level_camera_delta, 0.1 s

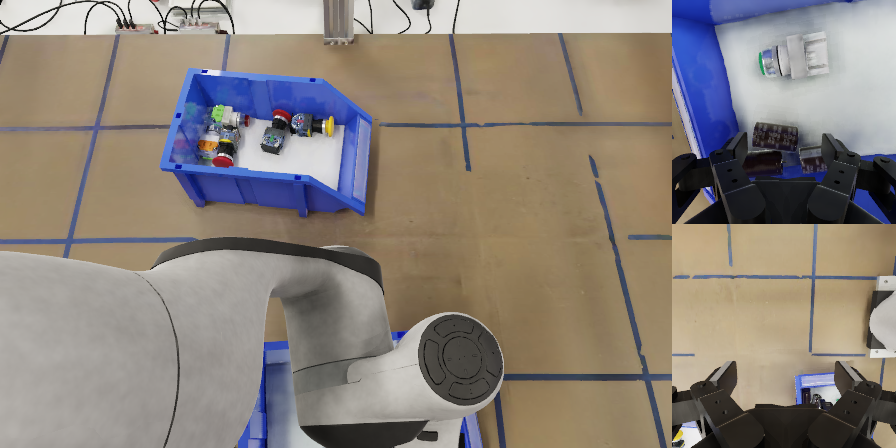R 372 409 172, 0 100 -3, 1 -3 -100, 85. L 93 710 57, -1 100 1, -100 -1 9, 66. Camera 794, 0 92 40, 100 0 0

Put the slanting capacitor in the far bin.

L510529502499497500499
